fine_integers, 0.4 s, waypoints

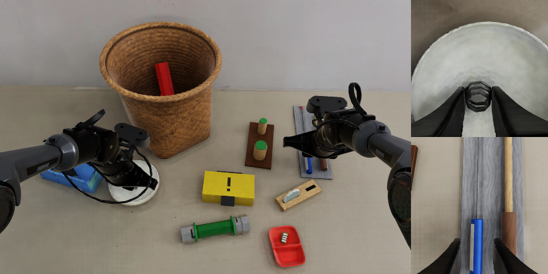R 480 -273 62, 42 -2 -91, -6 -100 0, 26. L 405 154 29, 24 -9 -97, -37 -93 -1, 22. Camera -15 -27 723, 63 1 -78, 2 -100 0
47976,-27300,6160,30548,-978,6819,2566,40455,15419,2916,30185,-5761,3985,2218

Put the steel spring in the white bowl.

47966,-27299,6136,30546,-970,6811,2584,40290,14897,2800,30087,-5772,3972,1204
